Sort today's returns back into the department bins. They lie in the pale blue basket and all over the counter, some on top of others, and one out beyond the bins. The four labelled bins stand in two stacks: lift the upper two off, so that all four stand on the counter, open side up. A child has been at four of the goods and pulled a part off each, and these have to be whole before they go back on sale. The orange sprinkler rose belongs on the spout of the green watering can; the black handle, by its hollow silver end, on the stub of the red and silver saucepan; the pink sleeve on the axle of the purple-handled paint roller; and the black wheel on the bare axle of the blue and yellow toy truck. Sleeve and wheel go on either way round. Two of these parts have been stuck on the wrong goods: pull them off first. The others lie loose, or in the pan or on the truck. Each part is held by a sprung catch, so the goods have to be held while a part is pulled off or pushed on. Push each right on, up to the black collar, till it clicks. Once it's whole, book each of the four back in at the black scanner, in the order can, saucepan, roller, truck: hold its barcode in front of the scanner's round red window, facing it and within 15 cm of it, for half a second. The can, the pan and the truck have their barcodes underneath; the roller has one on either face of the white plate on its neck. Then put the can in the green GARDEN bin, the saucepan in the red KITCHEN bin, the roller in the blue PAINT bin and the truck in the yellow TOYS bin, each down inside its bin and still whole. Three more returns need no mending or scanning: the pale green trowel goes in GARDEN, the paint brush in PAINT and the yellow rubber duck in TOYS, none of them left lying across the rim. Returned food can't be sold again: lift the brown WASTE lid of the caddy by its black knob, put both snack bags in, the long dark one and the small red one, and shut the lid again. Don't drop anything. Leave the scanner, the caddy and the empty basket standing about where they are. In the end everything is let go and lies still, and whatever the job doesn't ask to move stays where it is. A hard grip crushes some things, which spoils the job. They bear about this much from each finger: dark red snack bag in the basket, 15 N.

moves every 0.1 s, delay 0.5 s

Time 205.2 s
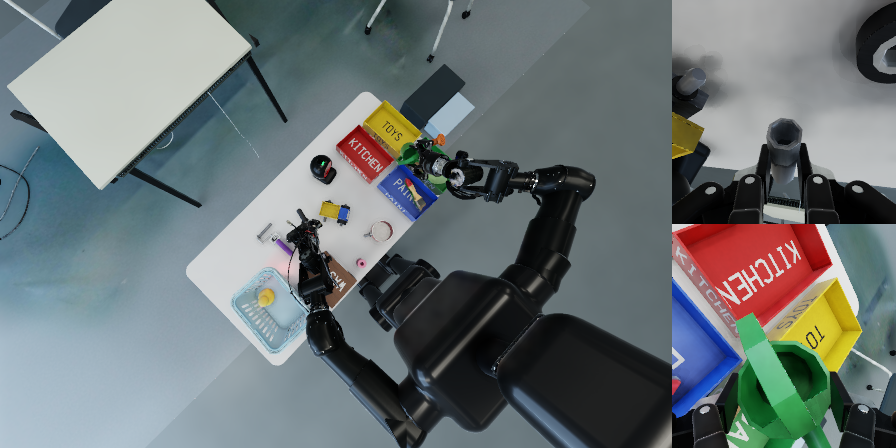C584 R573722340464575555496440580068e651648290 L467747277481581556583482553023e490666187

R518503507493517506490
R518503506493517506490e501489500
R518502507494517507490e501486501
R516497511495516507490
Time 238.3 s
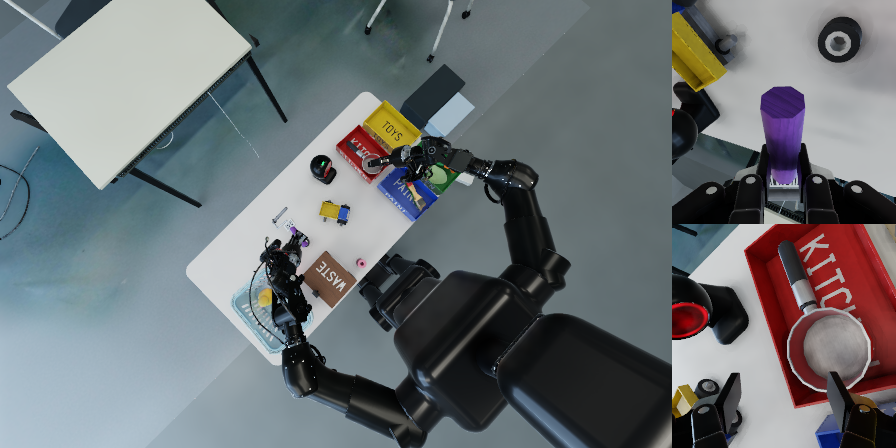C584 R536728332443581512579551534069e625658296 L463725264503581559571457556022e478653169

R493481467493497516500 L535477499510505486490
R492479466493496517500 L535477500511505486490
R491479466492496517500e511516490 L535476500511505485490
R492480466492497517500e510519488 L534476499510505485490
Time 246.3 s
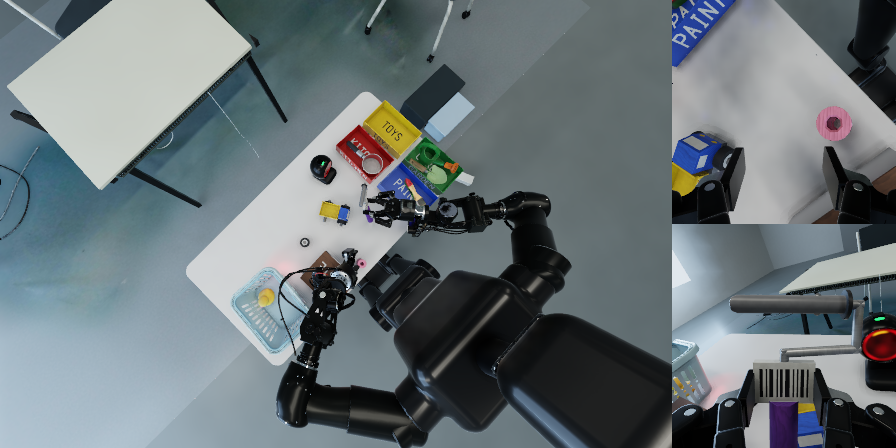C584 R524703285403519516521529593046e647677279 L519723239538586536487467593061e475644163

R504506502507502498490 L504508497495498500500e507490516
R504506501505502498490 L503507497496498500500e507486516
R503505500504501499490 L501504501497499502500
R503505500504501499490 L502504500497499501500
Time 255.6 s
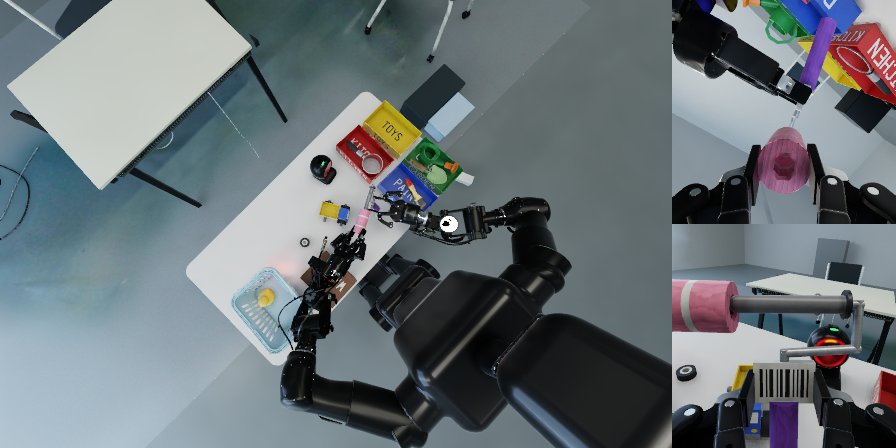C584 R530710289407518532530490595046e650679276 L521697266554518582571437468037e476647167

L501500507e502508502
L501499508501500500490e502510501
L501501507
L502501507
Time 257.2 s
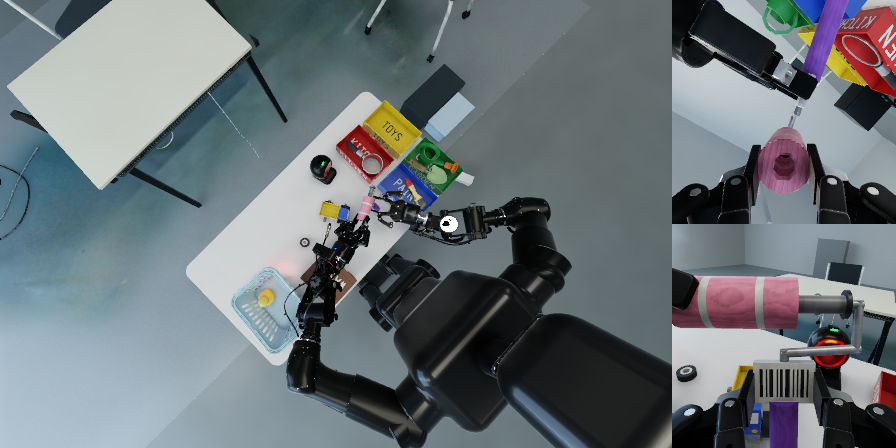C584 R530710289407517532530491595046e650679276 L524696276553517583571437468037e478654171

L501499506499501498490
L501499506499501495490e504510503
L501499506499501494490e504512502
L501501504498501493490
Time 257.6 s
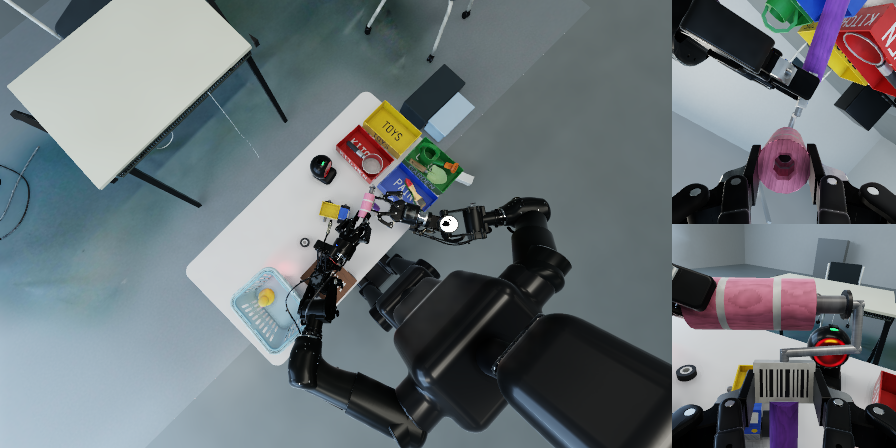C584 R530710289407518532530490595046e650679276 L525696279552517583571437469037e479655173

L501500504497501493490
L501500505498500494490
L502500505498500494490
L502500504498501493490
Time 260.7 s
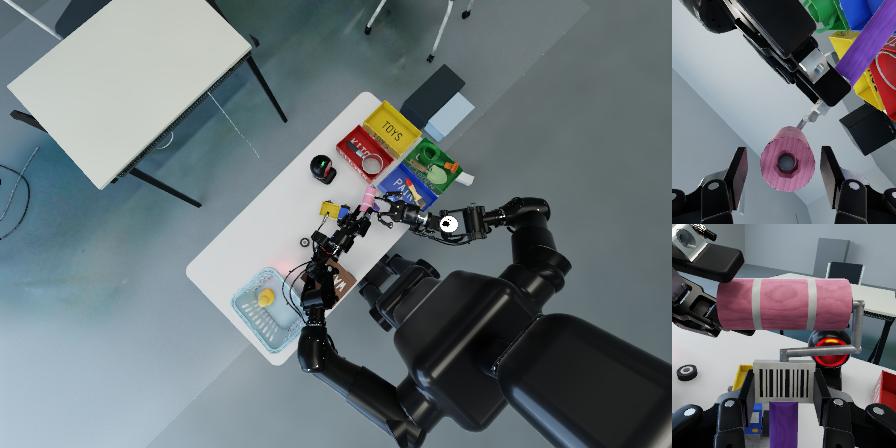C584 R530710288407518532530491595046e649679276 L525695282560508580549417472057e484664176

R484511517492506504490 L476513485493500511500
R482516522489508505490 L474516486491501514500
R486511514493506504490 L481511491494501510500
R485510514494506505490 L480510493494501510500e498494496
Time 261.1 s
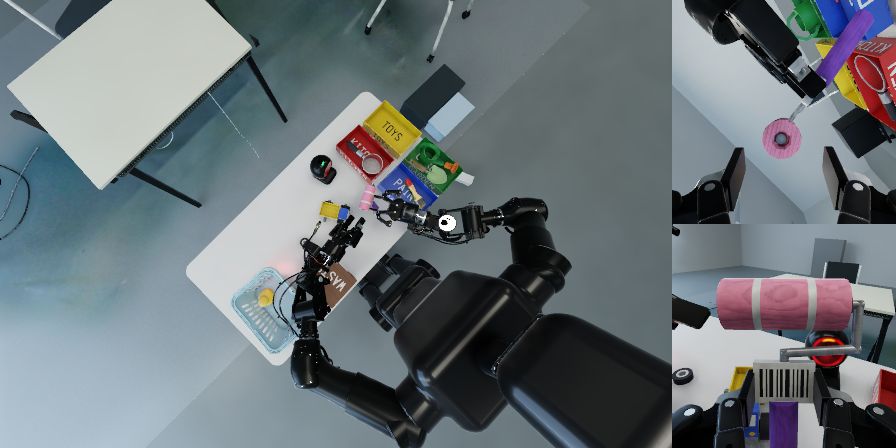C584 R528712292408517534534494594046e648681275 L517697274559515579554419476063e480662168

R482515520491507506490 L477516489492501513500e498493497
R486512516493505504490 L479511492494499509500
R485511514493505504490 L481511492494500510500
R482517519491508505490 L478516491492501513500
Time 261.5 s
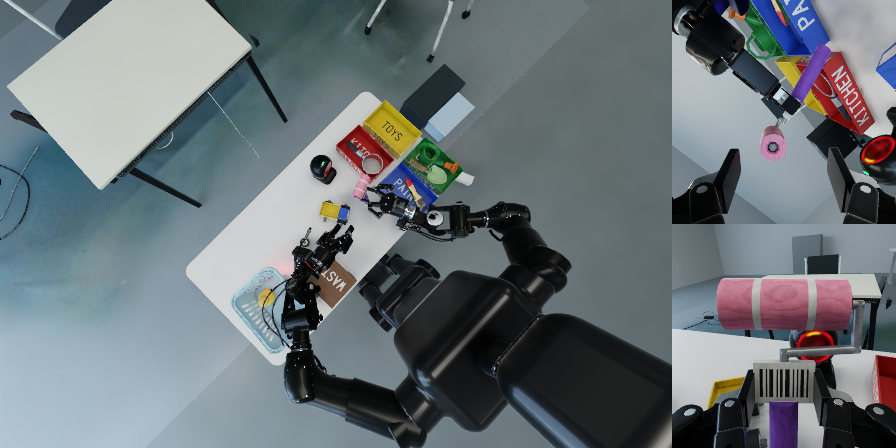C584 R522716300410516541543507590046e640688272 L508703268556533576566426484067e477656164

R484514515493506504490 L480511493494501510500
R483514513494505505490 L481510493494501510500
R482518519493508506490 L478515491492501512500
R484516514493507504490 L481512493494501510500
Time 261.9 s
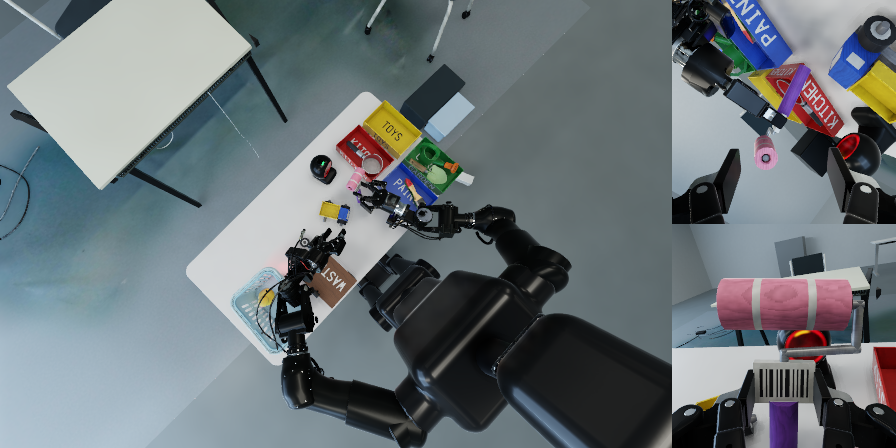C584 R517721307413515547550519585046e632692270 L501708265551548572576435490067e476653163

R489506503497502502490 L480513493493501511500
R496500499 L477519490490502514500
Re500496506 L473521490490502516500
Re500496507 L473521491490502516500
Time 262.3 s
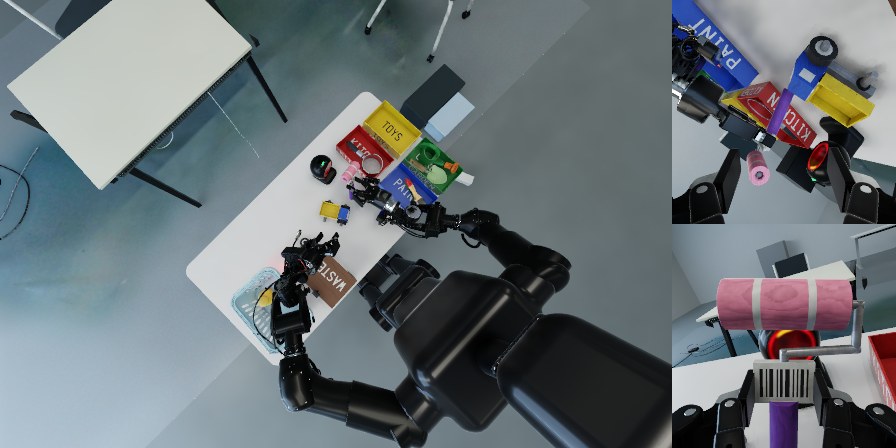C584 R511728315418514555556530577046e622695267 L493714262543563565585447495067e476650164

L474522490490502516500
L474522491490503516500
L485514495494502509500
L486515497494501508500
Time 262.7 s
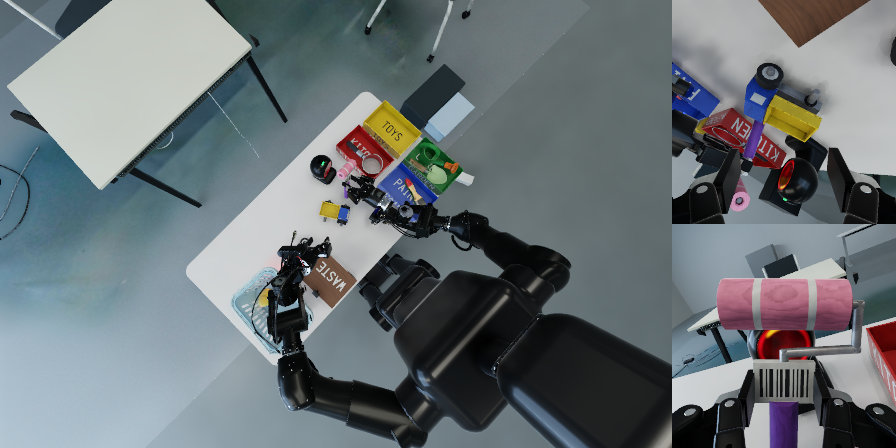C584 R507730317419514558558535573046e615696266 L484722257531577556593463499067e476647167

L481523494492502512500
L486519495494502510500
Re499496507 L494519500497501505500
Re499495507 L494522500497501503500
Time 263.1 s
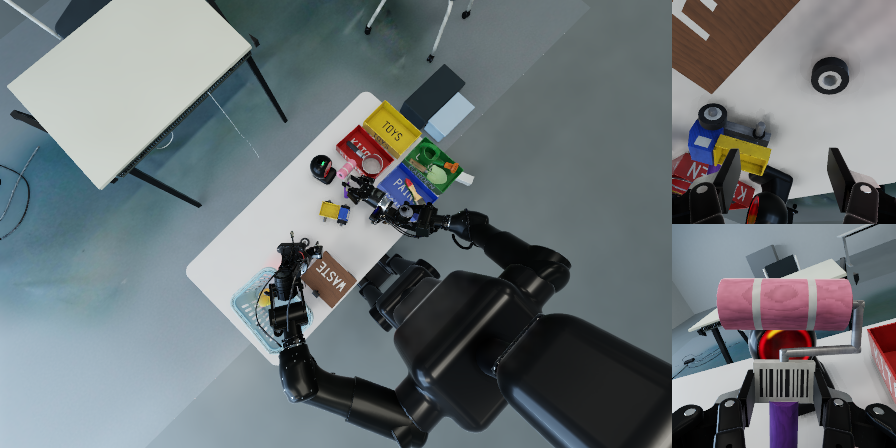C584 R507730317419514557558535573046e615695267 L474731253515589544599483500067e477646172

R499498502 L497523500497501502500
L500514501
L502512501
L501512501
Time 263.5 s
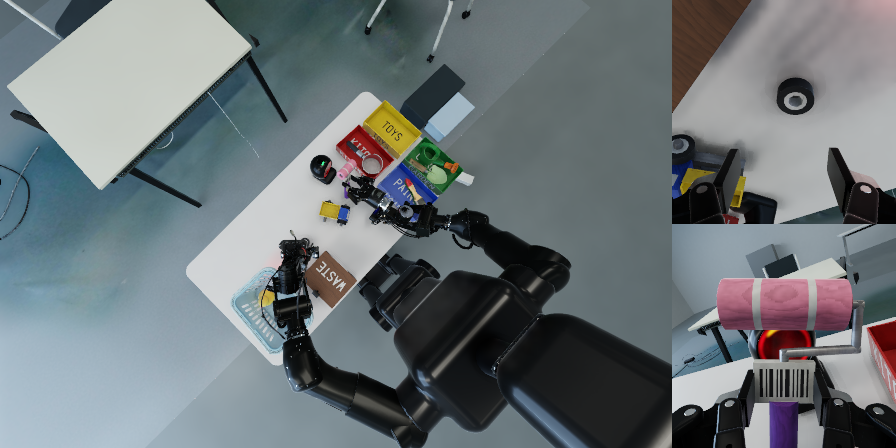C584 R508730317419514557558535573046e615695267 L467738252504593537600496499067e479648176

L502512501
L502510501
L501509501
L501509501
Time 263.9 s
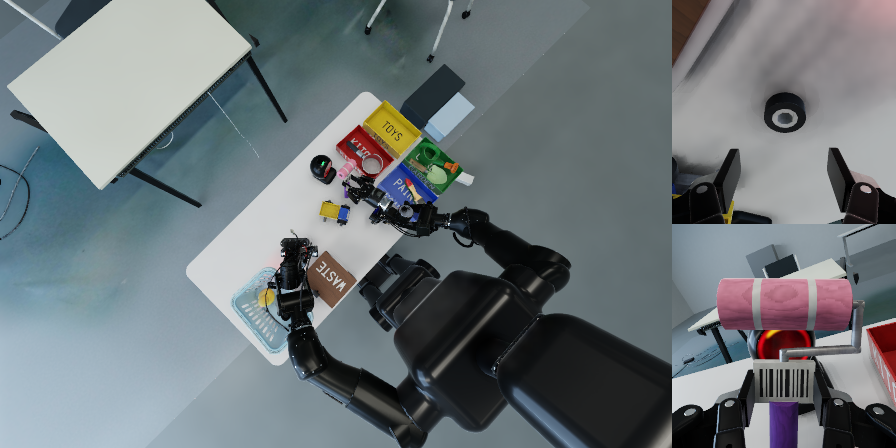C584 R507730318419514557558535574046e615694269 L466744252502594534600499498067e482652180

Re500496506 L502509501
Re499496506 L502508500
L502505499
L501503499
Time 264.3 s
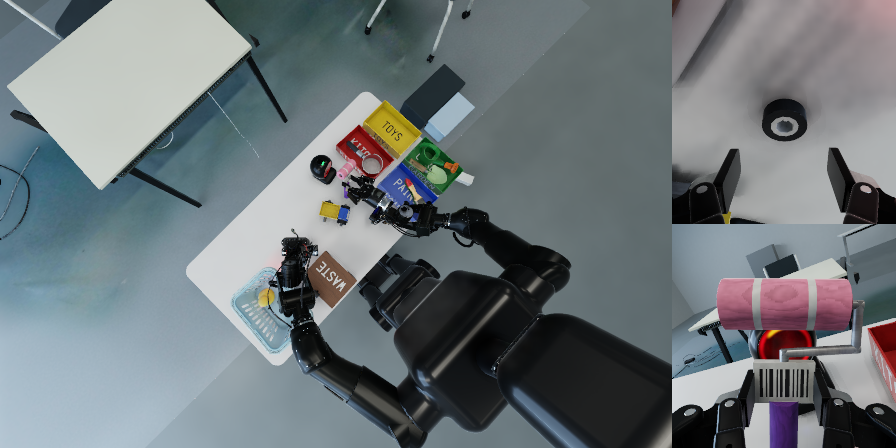C584 R507730317419514557558535574046e615694269 L466748253502594534600499498067e483655182

L501502500
hold
hold
hold
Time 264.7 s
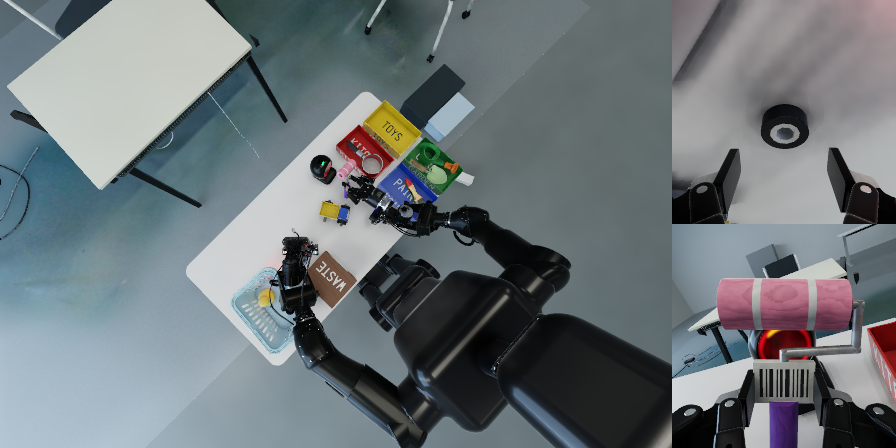C584 R507730317419514557558535574046e615693270 L466751254502594534600499498067e485657184

hold
hold
hold
hold
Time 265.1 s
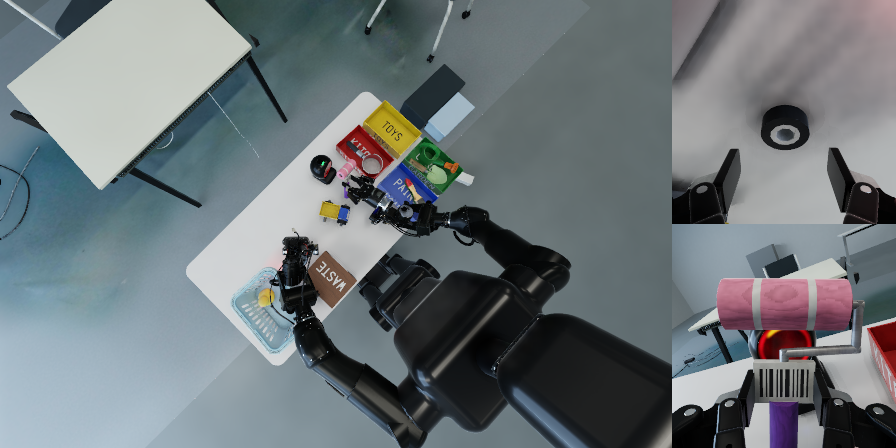C584 R507730317419514557558535573046e615693270 L466751254502594534600499498067e485657184

R512499500495498493490 L500506501
R524499500491497487490 L500511502
R533495502491497485490 L501514502
R535495503491497484490 L501515503
R534492501492497484490 L501513503
R535492501492498484490 L502511502
R534491500492498484490 L502506501500500501460
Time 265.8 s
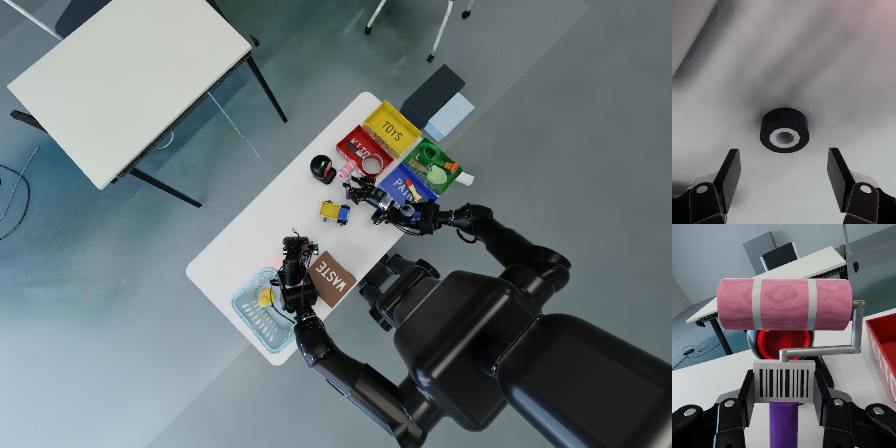C584 R510731317419522555559535573046e619691273 L466753254502594534600499498067e486659185

R534490500493497484490 L501502500500500501460
R534491500493497485490 L501500500500500500460
R534492500493498484490 L498499500500499500460
R535495499493499484490 L499499500500500500460
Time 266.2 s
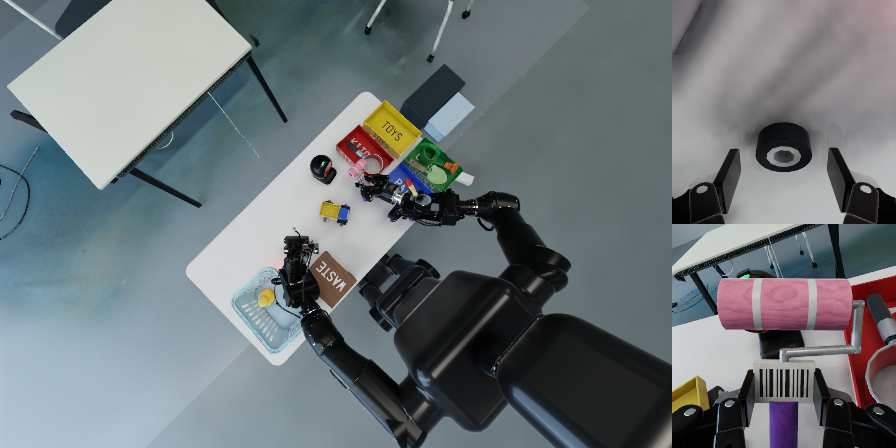C584 R523730316426549546564531570046e632682281 L466758255502594534600499498067e490663188

R535496498494499484490 L500499500500500500460
R536500498494499484490e500444522
R536496505495499484490
R519492508498500491490
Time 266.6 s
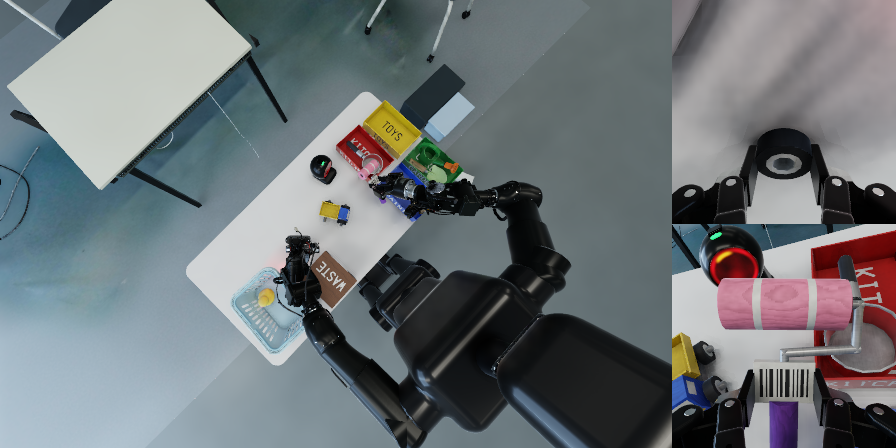C584 R538729314439571536568524569046e639672287 L466759255501594534600500498041e491664189

R519498504498500491490 L499490501
R528506496495499487490 L499480500
R520501501497499491490 L498483501
R516503502498500491490 L497482500
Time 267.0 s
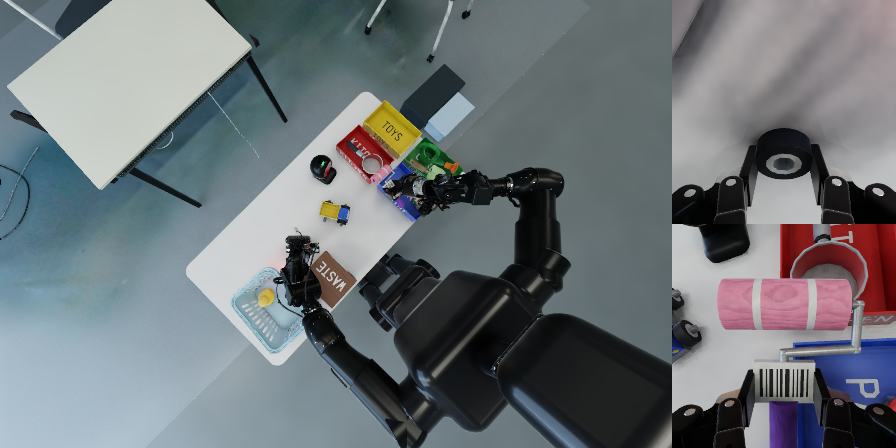C584 R553731310458588524572516568046e640657293 L466759255501594534600500498041e491664188

R524513495495501486490e478477506 L500479500
R515517497497501489490 L498484501
R501516502500500496490 L498494500
R500525498
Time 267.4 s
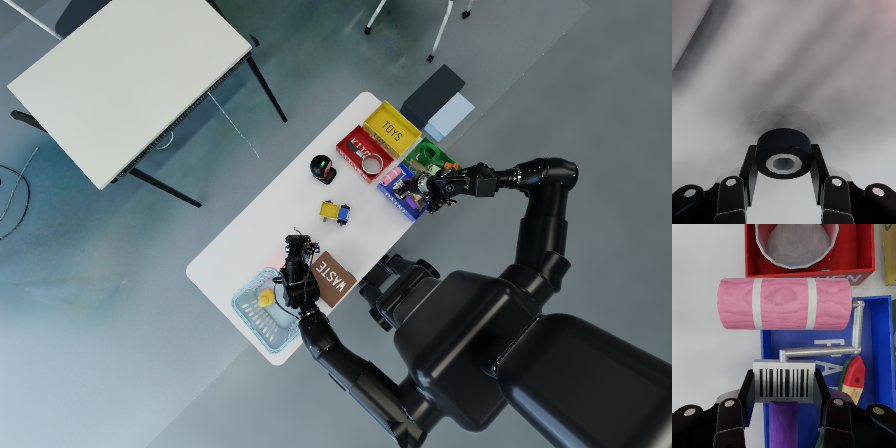C584 R563732310473594518573508567046e637645296 L466755255501594534600500498041e488661187

R502530496e484507502
R501532495e482508502
R498529498
R498522498
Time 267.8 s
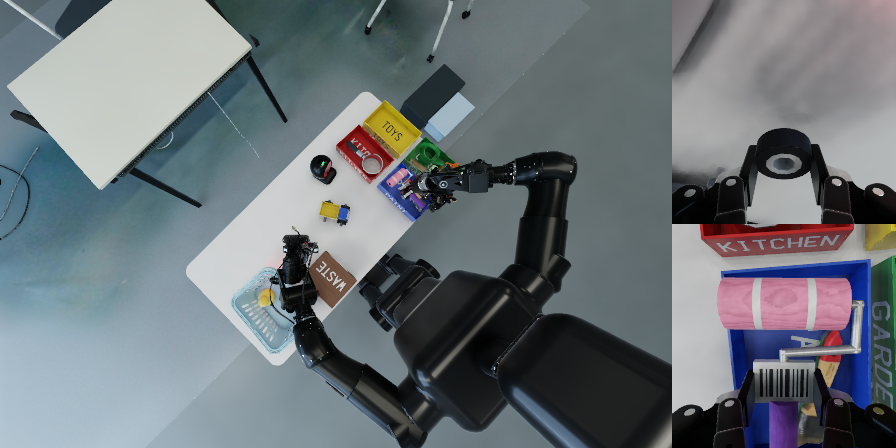C584 R571738309487598514576500565046e631640297 L466749255501594534600500498041e485656185

R502517496
R500508497499499500516
R501504497499499499516
R501502498500500499514
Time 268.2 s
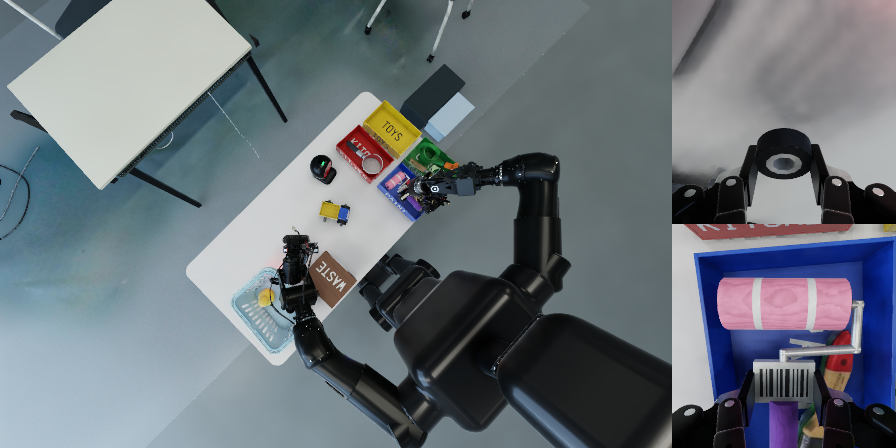C584 R571749309488598514576500565046e626643298 L466749255501594534600500498041e485656184

R500502498
R500502497
R500502497
R501501498
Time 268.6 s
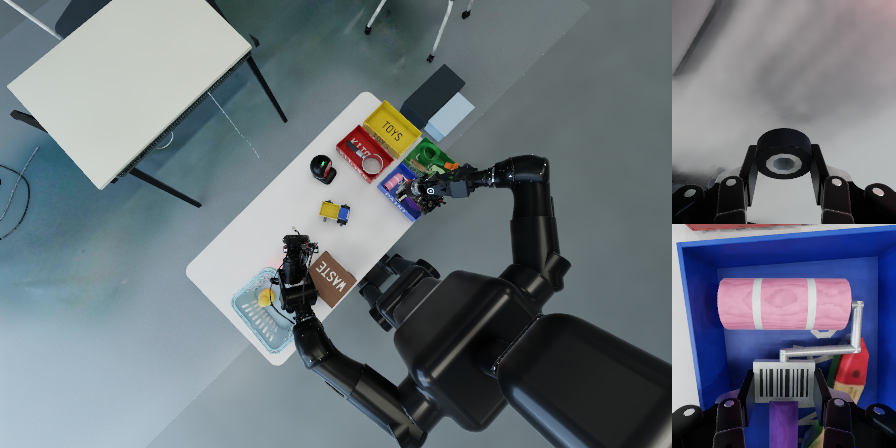C584 R571754309488598514575500566052e624647298 L466749255501594534600500498041e485656184

R500501499
hold
R501491499
R502482498
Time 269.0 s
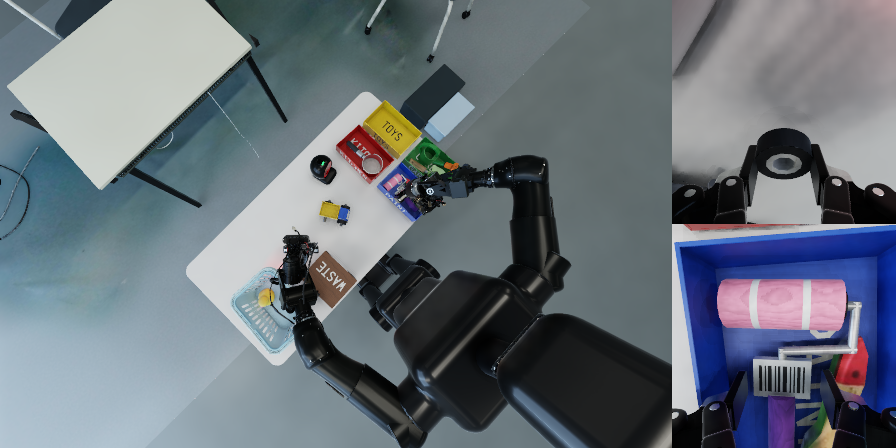C584 R571754309489598514575499566060e624647298 L466749255501594534600500498041e485656184

R500478501
R498486503
R499489503
R500488501e499486500
R499488502e498485500
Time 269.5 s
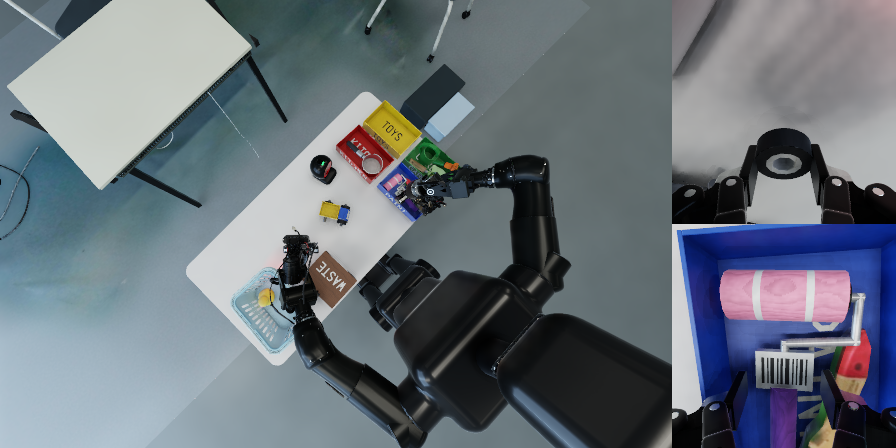C584 R572753307489599513575499566060e624646298 L466749255501594534600500498041e485656184

R497488504
R498489502
R500491501
R500491502
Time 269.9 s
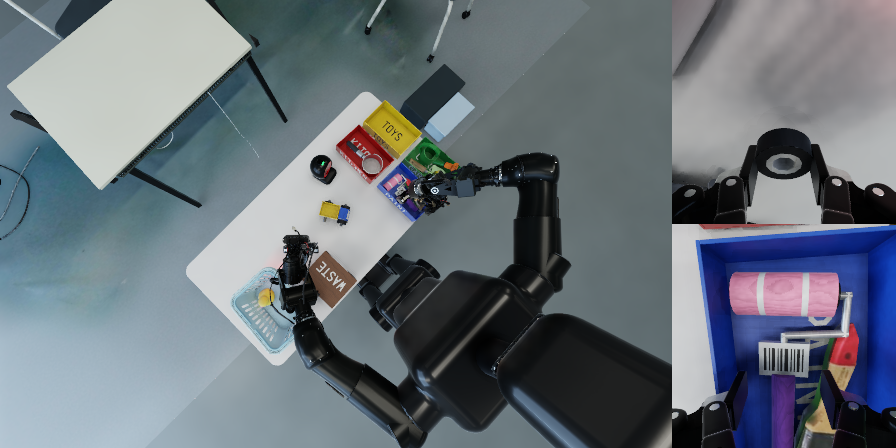C584 R573748307489599513575499566060e626642298 L466749255501594534600500498041e485656184

R499493502
R499495502e498492500
R498497502e497493500
R497497502
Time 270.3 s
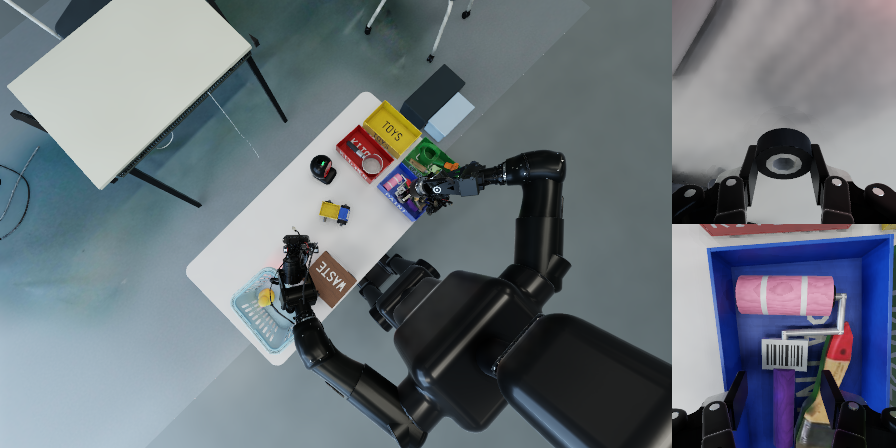C584 R573744307489599513575500566060e626639298 L466749255501594534600500498041e485656184

R497498501
R499499501
hold
hold
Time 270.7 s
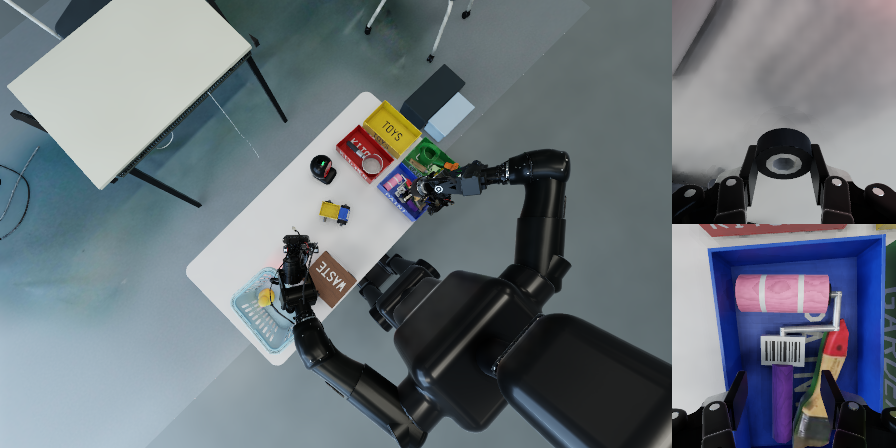C584 R573742307489599513575499566060e627637298 L466749255501594534600500498041e485656184

R485497495502496504512
R471496489505492508512
R467496486505491508508
R469496484504491508500
R468496484505491509500
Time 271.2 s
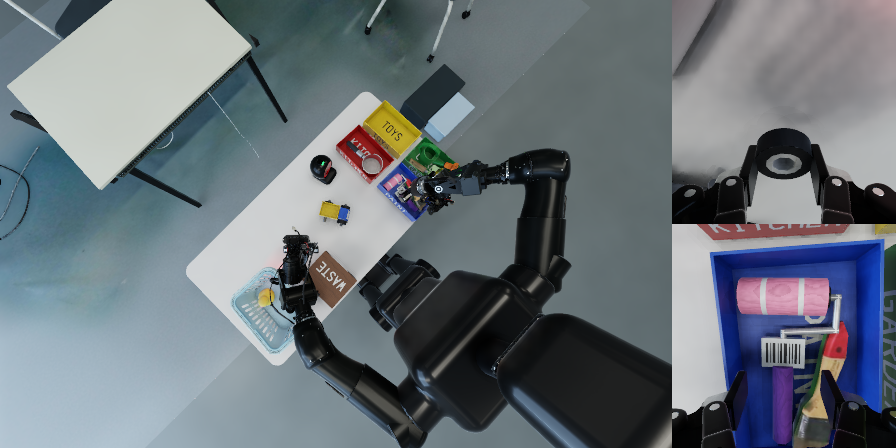C584 R573742307489598514575499566060e626636298 L466749255501594534600500498041e485656184

R470498484504491508500
R470499484504491507500
R468498484505491508500e480502499
R471498484505492508500e480500499
